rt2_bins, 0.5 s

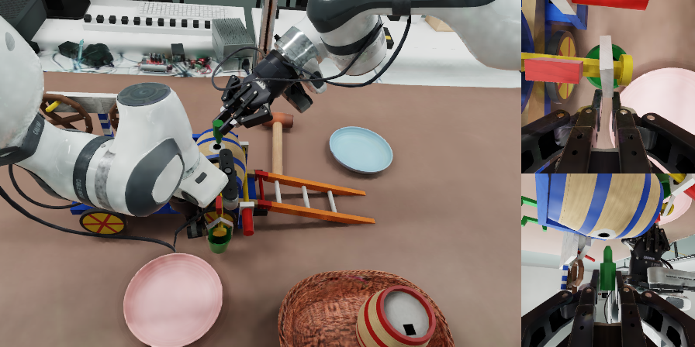R 422 164 287, -39 72 -58, -87 -49 -2, 20. L 286 205 116, 2 -20 -98, -100 -9 0, 10. Camera -107 182 745, 65 -14 -75, -9 -99 10

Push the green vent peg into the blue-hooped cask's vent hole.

0 128 128 129 128 128 128 255 128 128 128 128 128 128 254
